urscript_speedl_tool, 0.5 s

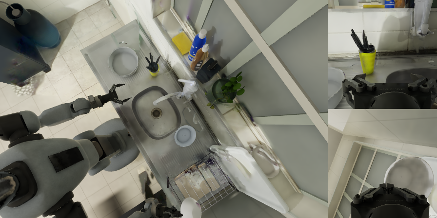R 103 788 -492, 65 -70 30, 73 69 4, 3. L -235 914 218, 88 25 40, 41 0 -91, 102. Camera 1042, 1 99 10, 100 -1 0

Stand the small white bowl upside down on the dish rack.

speedl(in_tool([0.020, 0.015, -0.017, 0.01, 0.19, 0.09]), a=5) # right
rq_move(255) # right
speedl(in_tool([0.000, 0.000, 0.000, 0.00, 0.00, 0.00]), a=5) # left
rq_move(0) # left
